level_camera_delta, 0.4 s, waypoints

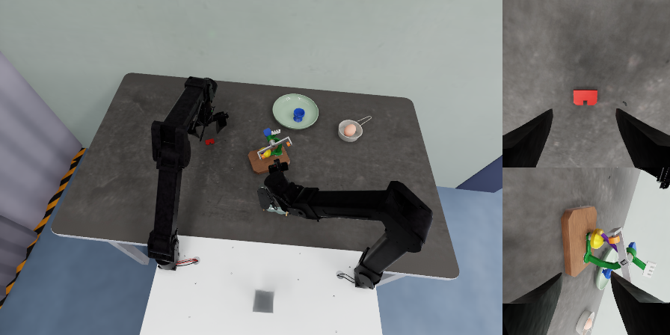R 99 816 474, -10 53 84, -20 -84 51, 56. L -158 852 669, -2 100 3, 95 0 31, 70. Camera 911, 1 86 52, 100 -1 0

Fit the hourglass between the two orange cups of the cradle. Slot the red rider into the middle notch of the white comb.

R501515456450522508501 L500500500500500500501
